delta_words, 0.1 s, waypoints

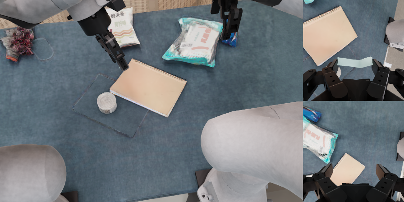R 169 549 562, 0 100 -1, 16 -1 -99, 85. L -88 658 530, 42 85 -32, 41 -49 -77, 65. Camera 852, 0 85 52, 100 0 0

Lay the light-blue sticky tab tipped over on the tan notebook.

L right 37 down 33 away 32 tipaway 11 cw 17 tipright 10 close 39
